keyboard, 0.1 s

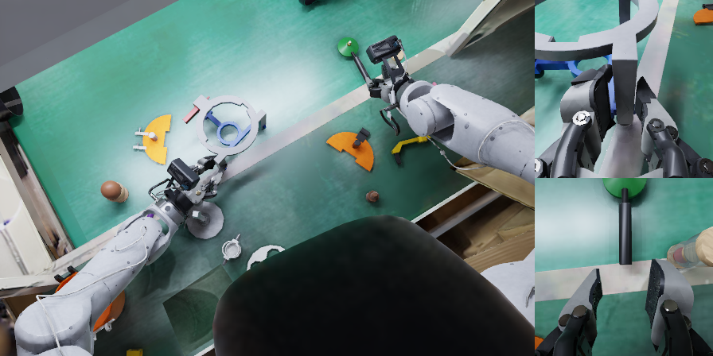R 270 961 447, -29 72 63, 91 -1 42, 40. L -116 970 226, 66 13 74, 75 0 -67, 17. Camera 1037, 0 98 19, 100 0 0

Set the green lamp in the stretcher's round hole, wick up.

L> f3 x14
